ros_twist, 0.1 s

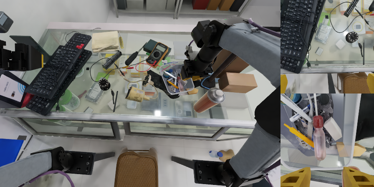R 376 -192 107, -5 9 -99, 13 -99 -9, 35. L 268 354 321, 47 -1 -88, 1 -100 2, 93. Camera 67 4 585, 42 4 -91, 6 -100 -2

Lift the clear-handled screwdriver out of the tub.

right_twist: {linear: {x: -0.003, y: 0.000, z: -0.007}, angular: {x: 0.03, y: 0.05, z: 0.03}}
right_gripper: {position: 0.034}
left_twist: {linear: {x: 0.000, y: 0.000, z: 0.000}, angular: {x: 0.00, y: 0.00, z: 0.00}}
left_gripper: {position: 0.093}
